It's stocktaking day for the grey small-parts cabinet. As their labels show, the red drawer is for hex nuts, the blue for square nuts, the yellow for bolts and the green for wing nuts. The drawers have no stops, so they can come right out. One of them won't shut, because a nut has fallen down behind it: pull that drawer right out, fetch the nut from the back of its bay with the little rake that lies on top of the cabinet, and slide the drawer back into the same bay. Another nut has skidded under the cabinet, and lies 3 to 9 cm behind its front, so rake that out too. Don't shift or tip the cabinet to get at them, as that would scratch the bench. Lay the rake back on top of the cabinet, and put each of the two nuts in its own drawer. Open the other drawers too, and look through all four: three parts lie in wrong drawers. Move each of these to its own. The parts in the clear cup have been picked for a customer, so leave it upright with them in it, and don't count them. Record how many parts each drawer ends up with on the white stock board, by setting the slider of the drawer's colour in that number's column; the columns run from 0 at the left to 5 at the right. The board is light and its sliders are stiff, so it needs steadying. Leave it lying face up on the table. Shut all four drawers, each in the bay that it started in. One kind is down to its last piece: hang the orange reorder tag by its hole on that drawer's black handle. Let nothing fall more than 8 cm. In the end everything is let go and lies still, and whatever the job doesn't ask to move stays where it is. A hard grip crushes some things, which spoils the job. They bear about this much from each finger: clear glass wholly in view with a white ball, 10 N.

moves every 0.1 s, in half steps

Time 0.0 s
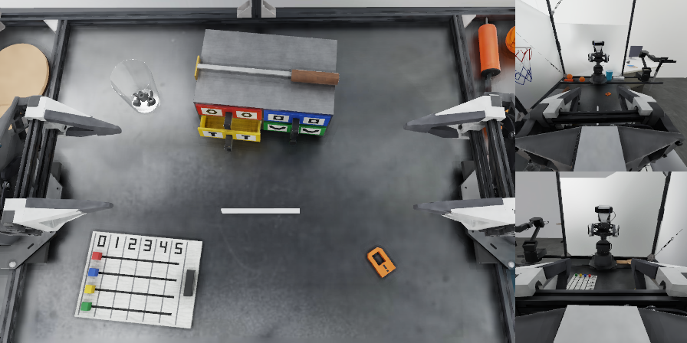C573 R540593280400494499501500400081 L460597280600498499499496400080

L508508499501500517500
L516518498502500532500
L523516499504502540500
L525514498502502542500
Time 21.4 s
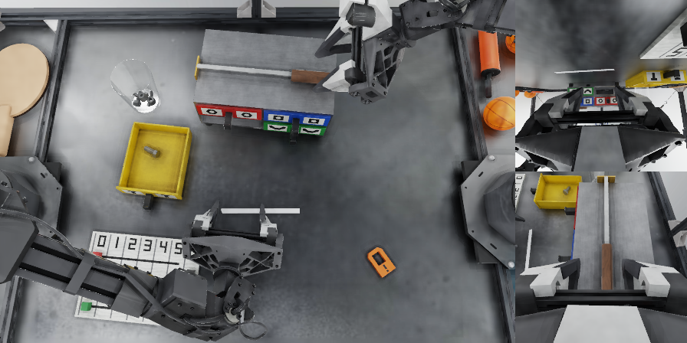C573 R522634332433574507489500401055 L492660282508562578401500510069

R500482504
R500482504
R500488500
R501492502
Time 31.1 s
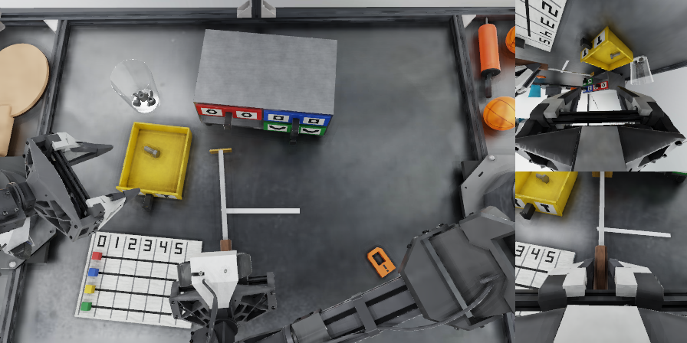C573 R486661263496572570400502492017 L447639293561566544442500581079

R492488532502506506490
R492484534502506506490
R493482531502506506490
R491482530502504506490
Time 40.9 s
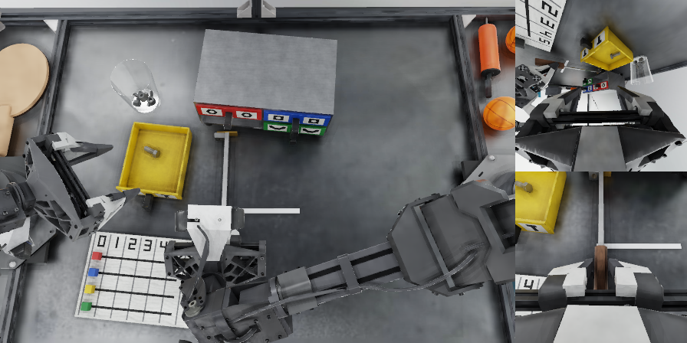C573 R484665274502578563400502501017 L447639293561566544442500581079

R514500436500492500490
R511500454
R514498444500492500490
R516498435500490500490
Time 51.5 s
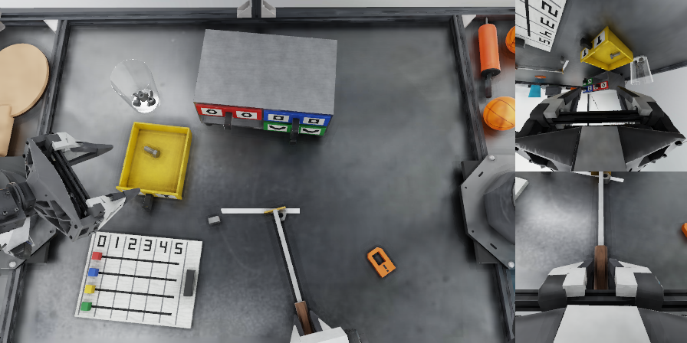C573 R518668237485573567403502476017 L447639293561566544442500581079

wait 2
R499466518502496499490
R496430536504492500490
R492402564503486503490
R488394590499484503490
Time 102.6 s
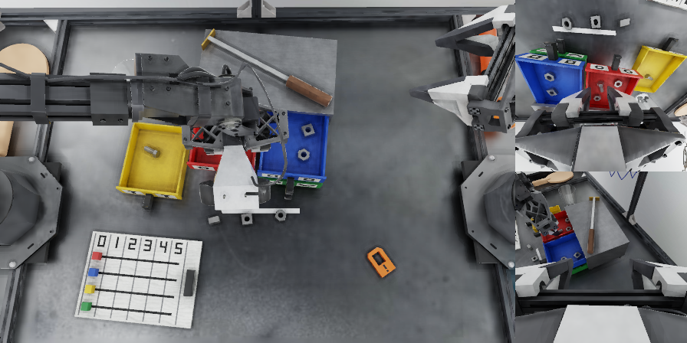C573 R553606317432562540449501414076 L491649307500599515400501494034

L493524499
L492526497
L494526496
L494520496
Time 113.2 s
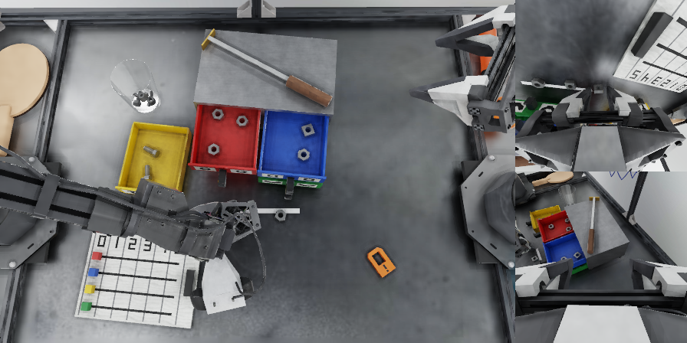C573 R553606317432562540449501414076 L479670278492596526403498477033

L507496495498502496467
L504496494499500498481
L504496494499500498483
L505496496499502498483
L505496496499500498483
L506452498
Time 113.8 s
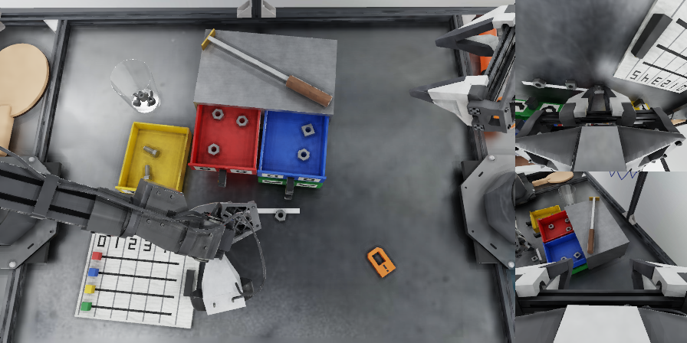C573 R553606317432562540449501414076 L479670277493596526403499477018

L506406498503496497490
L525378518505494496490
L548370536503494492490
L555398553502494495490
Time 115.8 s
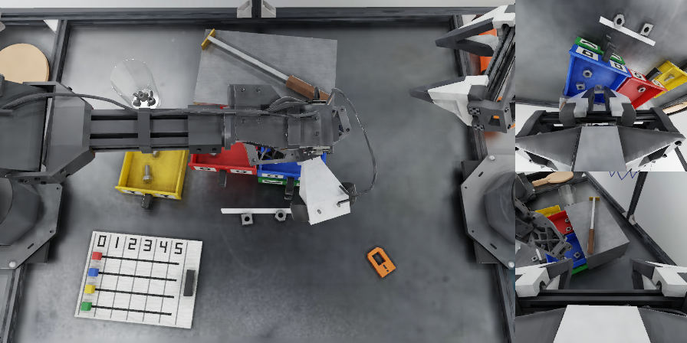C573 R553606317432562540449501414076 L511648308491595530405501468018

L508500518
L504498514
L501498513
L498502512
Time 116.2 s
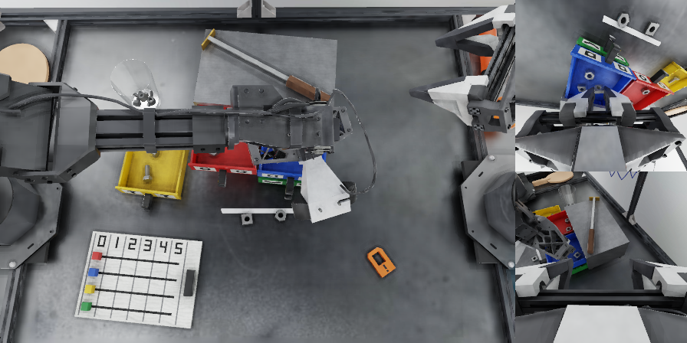C573 R553606317432562540449501414076 L512651308492595530405502468018

L498502510
L496504512
L498496512
L498492512
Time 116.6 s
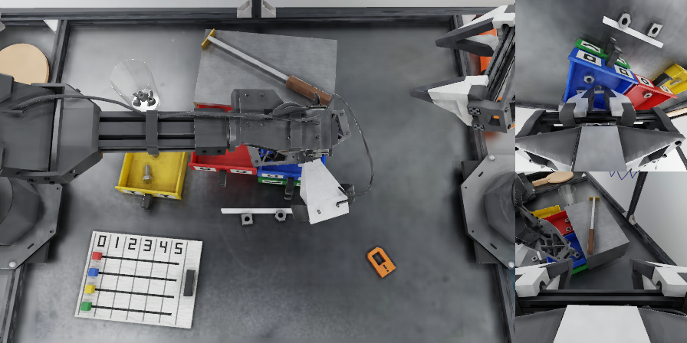C573 R553606317432562540449501414076 L512653308492595530405502469018

L496488512
L496488512
L498488512
L498488512
L498488510
L498490510
L499490507
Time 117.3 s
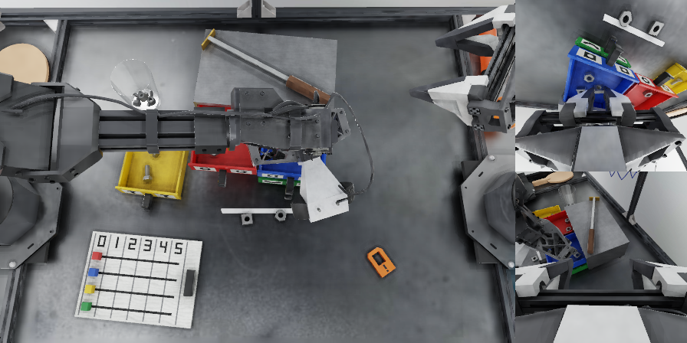C573 R553606317432562540449501414076 L512653309492595531405503468018

L498490505
L501492502
L502492499
L502492499
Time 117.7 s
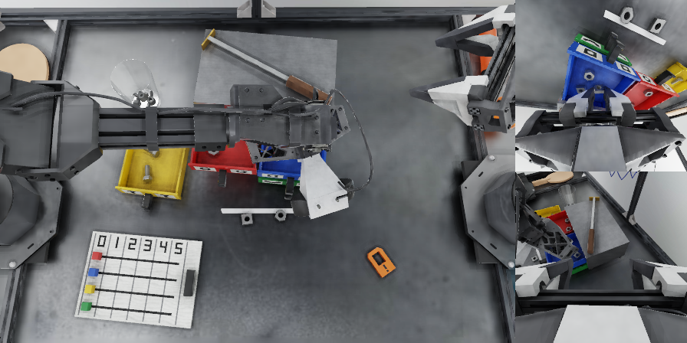C573 R553606317432562540449501414076 L512653310492595531406502467018

L501494497
L502492495
L503494497
hold
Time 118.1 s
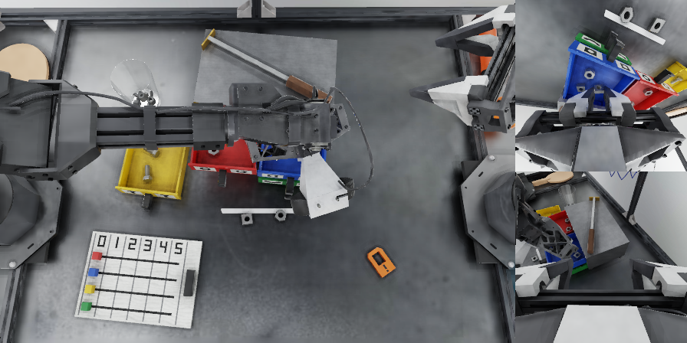C573 R553606317432562540449501414076 L512652310492595531406503467018

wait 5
L502500499500500500515
L501500497500500500515
L499502498500500500512
hold
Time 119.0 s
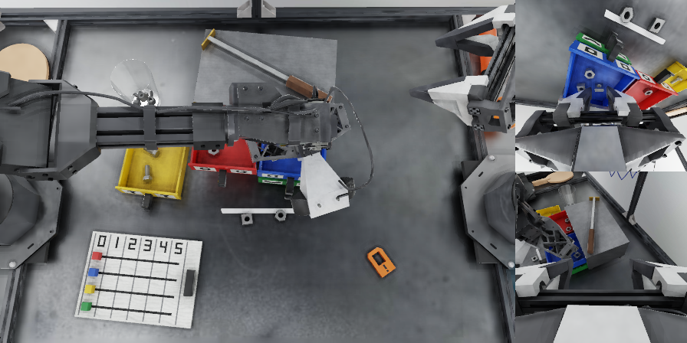C573 R553606317432562540449501414076 L512652310492595531406503467032

hold
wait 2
L500474500496514500500
L500448500490530502500
L506440493486538502500
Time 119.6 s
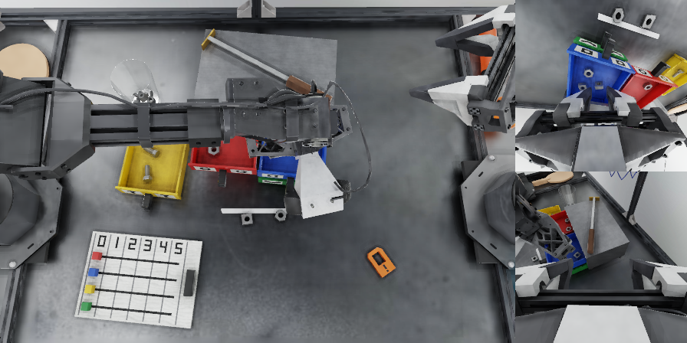C573 R553606317432562540449501414076 L512648309495596528402501479032

L515444489484538498500
L529470477484540498500
L536490466484540498500
L528504473489526500500
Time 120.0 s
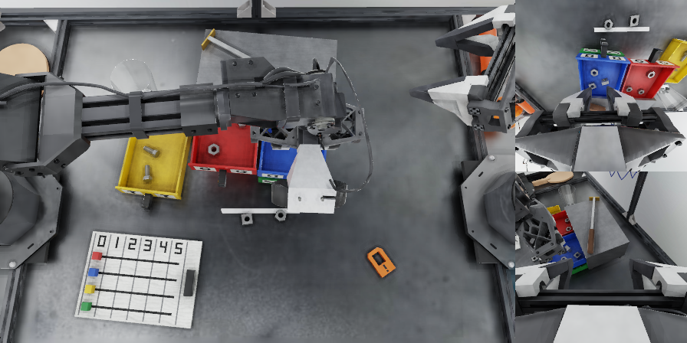C573 R553606317432562540449501414076 L516641306502598520400502501032

L518530482493514503500
L515544483494510502500
L514546481494510502500
L509538485497508503500
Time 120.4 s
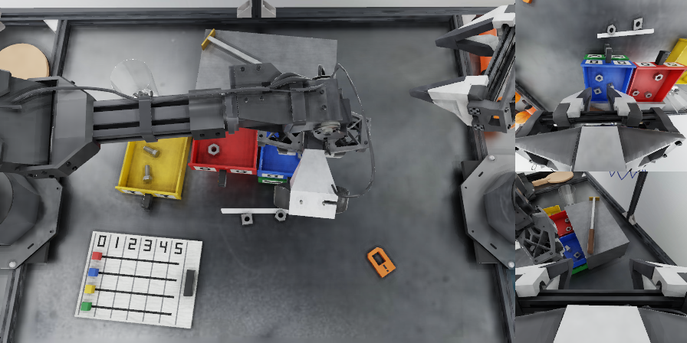C573 R553606317432562540449501414076 L519644304504599516400503508032

L502538488498506505500
L499536492500504504500
L497542493499504507500
L497540493499502507500
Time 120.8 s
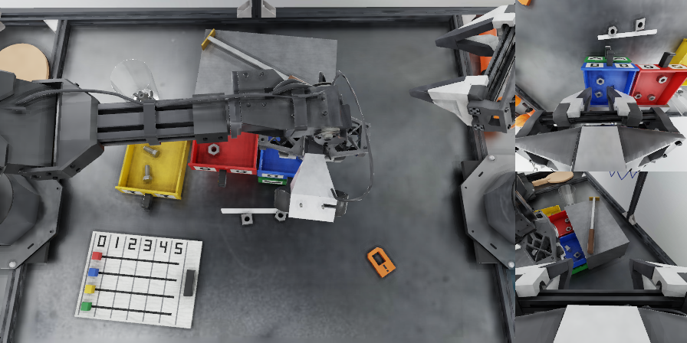C573 R553606317432562540449501414076 L520647303504599516400503509032

L496540495498502505500
L495542493
L496538495
L496528495
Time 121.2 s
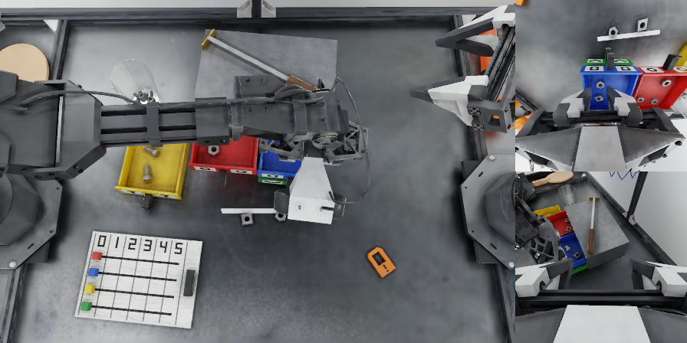C573 R553606317432562540449501414076 L520650303504599516400503509032

L496524495
L494524496500502506500
L494524496500502506500
L494524496
L496518495
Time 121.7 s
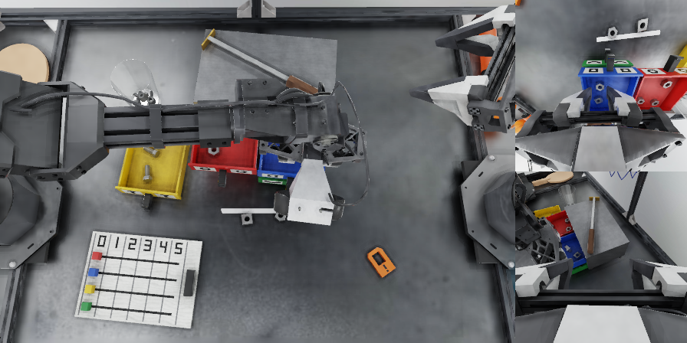C573 R553606317432562540449501414076 L520652303503599516400501510032

L498508496
L497506499
hold
hold
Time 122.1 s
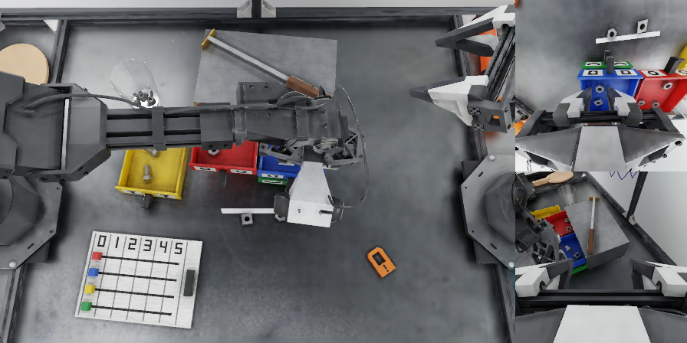C573 R553606317432562540449501414076 L520653302502599516400500510032

hold
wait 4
L500498500500500500468
L500498500500500500468
L502498499499500498482
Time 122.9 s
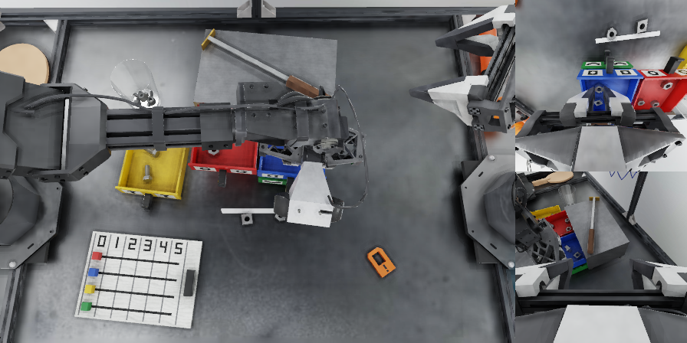C573 R553606317432562540449501414076 L519653302502599516400500510017

L500498500499500498484
L500500500500500500484
L500498500500500500484
L493458503501514502490
L484418504499528503490
L462422512500530500490
L442436522500526496490
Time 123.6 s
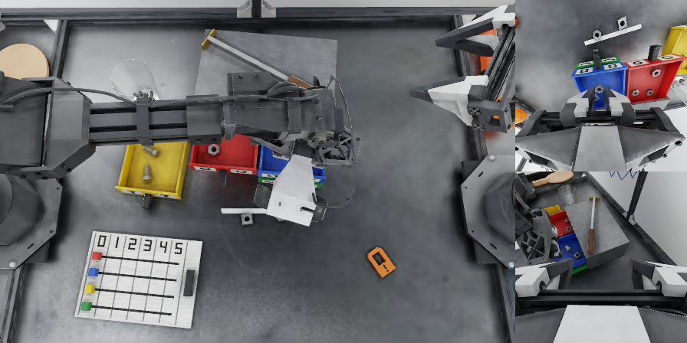C573 R553606317432562540449501414076 L515646302500599515404496527017

L429464527500524496490
L421480533499520498490
L419488534499520498490
L421490529499520498490
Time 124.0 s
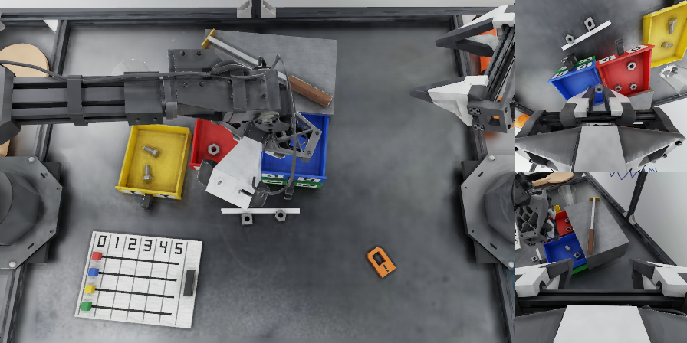C573 R553606317432562540449501414076 L501644306502599514409496541017

L446492522501512497490
L456502520501510497490
L458512518500510500490
L458516518500510500490
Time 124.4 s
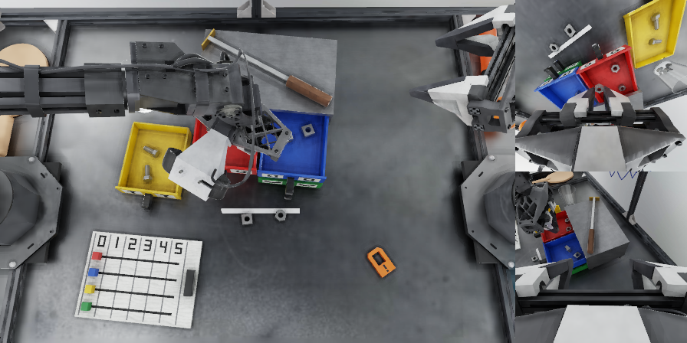C573 R553606317432562540449501414076 L492646308503599514413496549017

L466512518500506500490
L480514515
L491516510
L494518507
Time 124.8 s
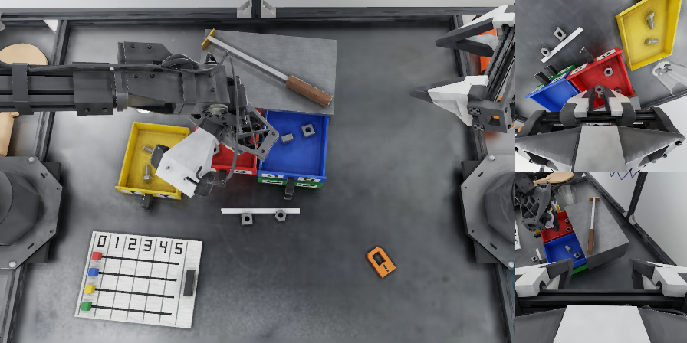C573 R553606317432562540449501414076 L489648309504599514414496551017

L497518508
L497516508
L499518507
L499520507
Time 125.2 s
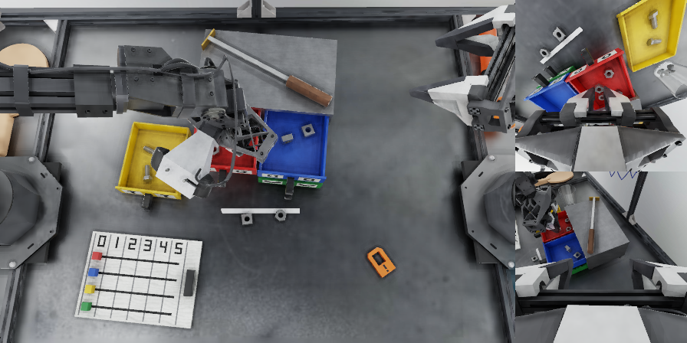C573 R553606317432562540449501414076 L489650309505599514415497552017

L497518508
L497516508
L497512508
L495512509
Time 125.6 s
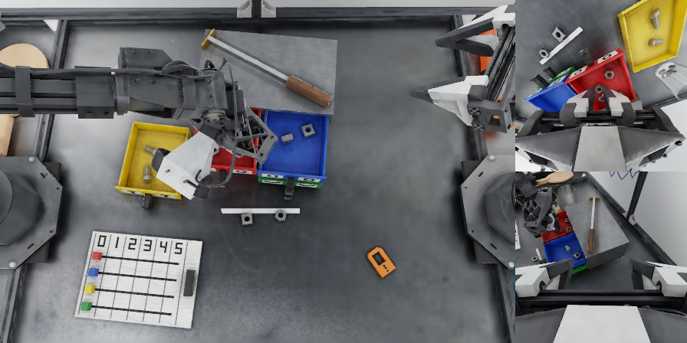C573 R553606317432562540449501414076 L489651309505599514415498552017

L495510509
L497510508
L497508508
L500504504
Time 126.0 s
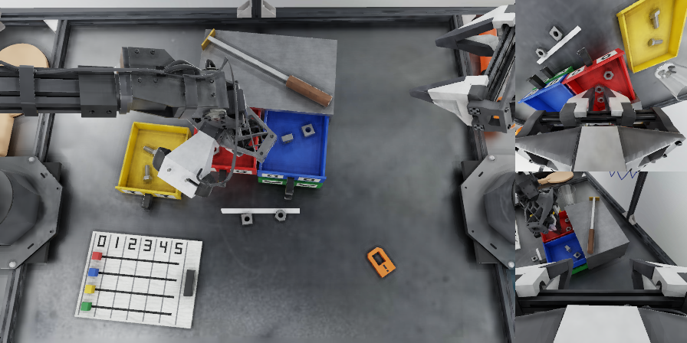C573 R553606317432562540449501414076 L489652310504599514414497551017

hold
hold
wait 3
L500500500500500500515
L500498500500500500515
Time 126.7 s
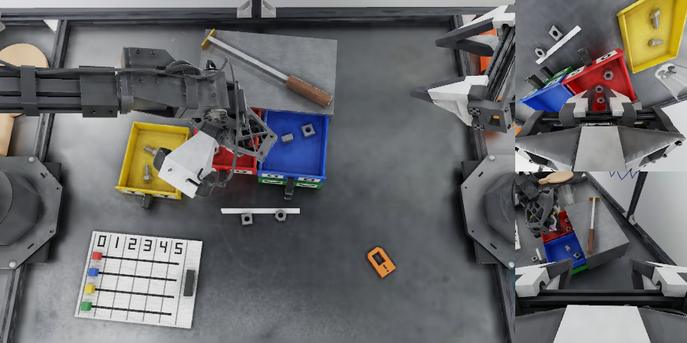C573 R553606317432562540449501414076 L489653310504599514414497551024

L500498500500500500512
hold
hold
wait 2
L502450499501494497500
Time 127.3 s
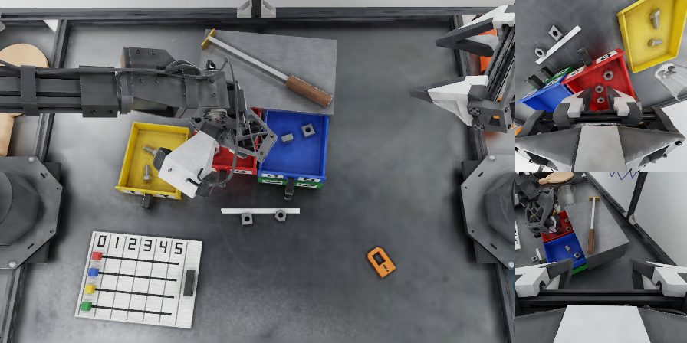C573 R553606317432562540449501414076 L489652310504599514414496550031

L501402497505490496500
L514404470506488493500
L526428442505488491500
L530454420506490493500
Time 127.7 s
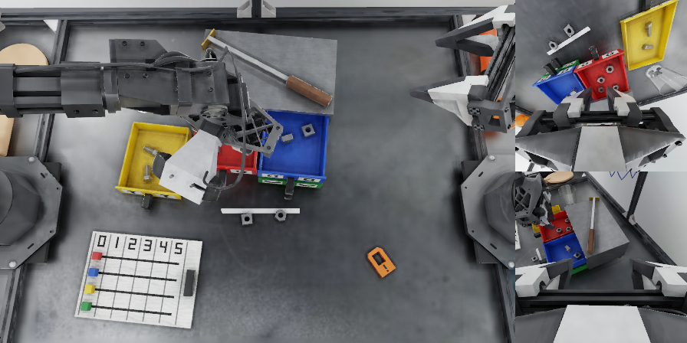C573 R553606317432562540449501414076 L490641306504598517409496541031

L532476415504494494500
L531494418505494496500
L532510422503494497500
L523508441
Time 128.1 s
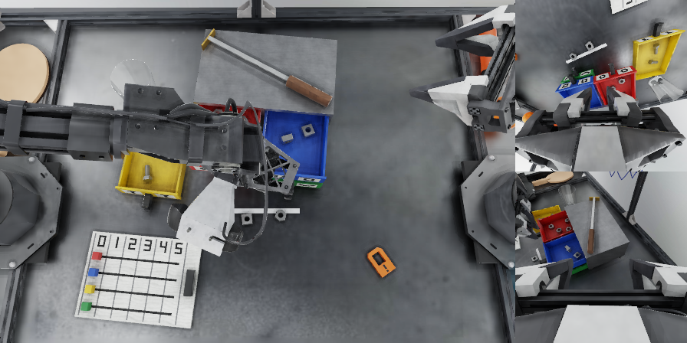C573 R553606317432562540449501414076 L495640292505598519407497536031

L530520448503496497500
L538534452505492496500
L545544447505492496500
L535530455
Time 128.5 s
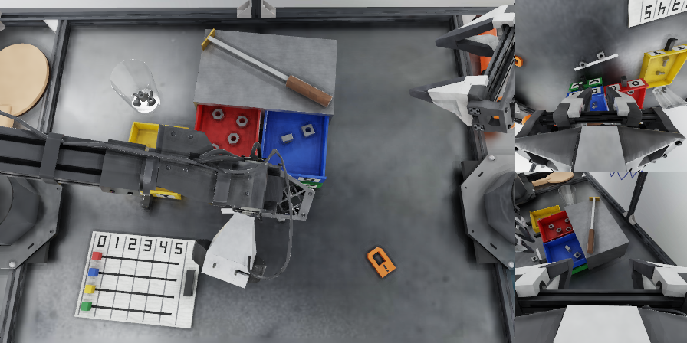C573 R553606317432562540449501414076 L500647285504597522405497531031

L534536466503498497500
L539548475502494495500
L545556479502492495500
L536542478502496495500
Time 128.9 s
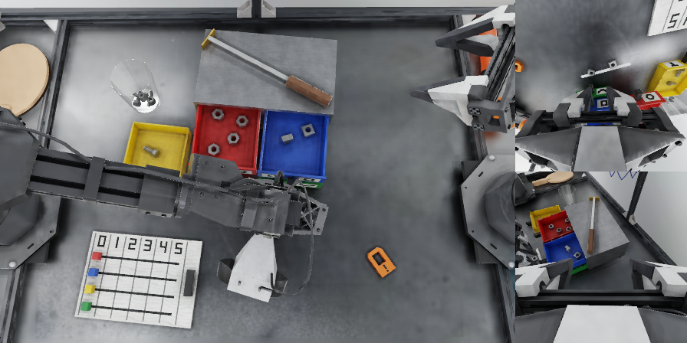C573 R553606317432562540449501414076 L506657282504597524404497526031

L526536480
L522534484
L519534488501500497500
L517522489
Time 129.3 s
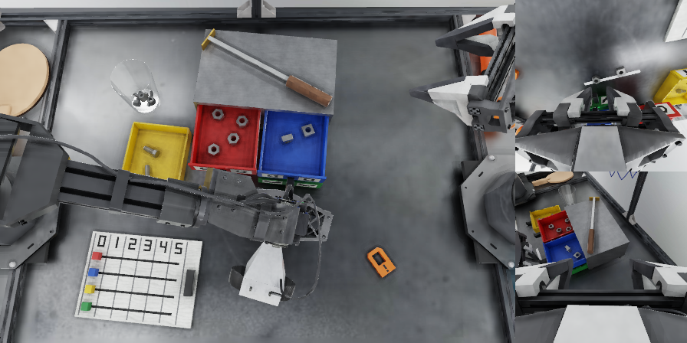C573 R553606317432562540449501414076 L509663281504597525403498525031

L512516488
L508514488
L507510491
L504510490
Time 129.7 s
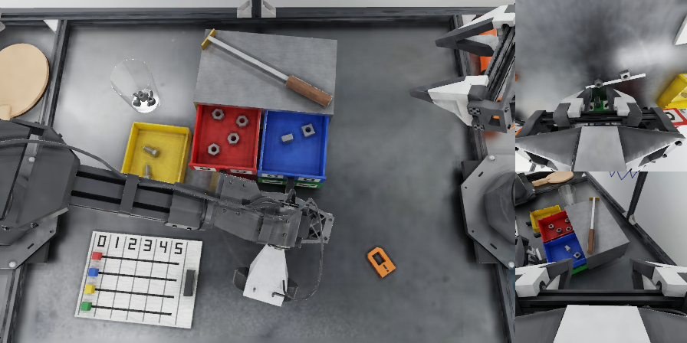C573 R553606317432562540449501414076 L510667280505597525403498525031

L501512493
L499516492
L499514492
L497508493
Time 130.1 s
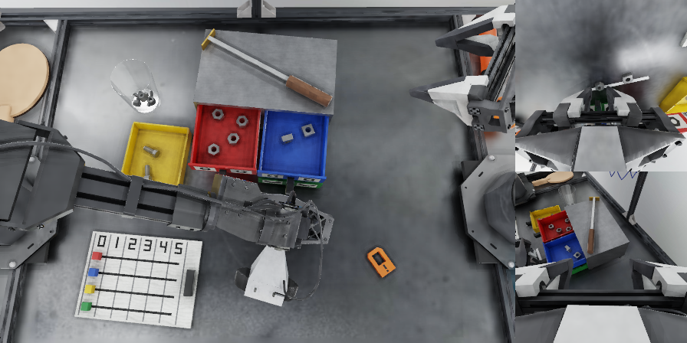C573 R553606317432562540449501414076 L510670280505597525403499525031

L496502491
L496500491
L497500493
L497500493
L498498494
L498498494
L497500493
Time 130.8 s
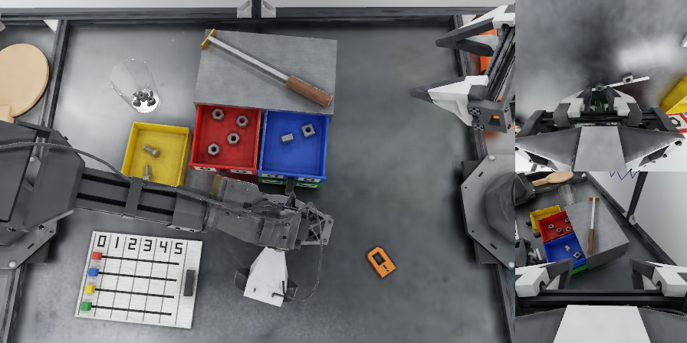C573 R553606317432562540449501414076 L510670280506597525403499526031

L499498492
L498498494
L498498494
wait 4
L499500498500500500469
L501500497499500498469
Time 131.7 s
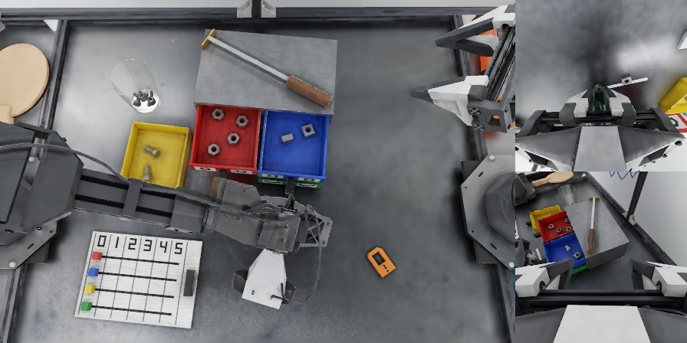C573 R553606317432562540449501414076 L510670279505597525403498526018

L503500501499498498482
L502502504500498500483
L503498503499500498483
L500456504497500499490
